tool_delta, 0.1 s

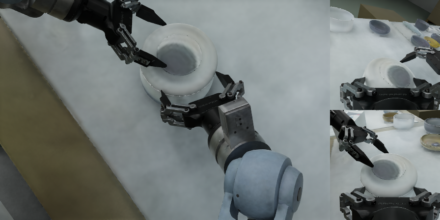R 42 867 339, -31 60 74, 93 4 36, 104. L 4 846 400, 84 51 -19, 0 -35 -94, 104. Camera 958, 0 95 31, 100 0 0

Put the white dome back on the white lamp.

R509495503499502497500 L490525504495499498500
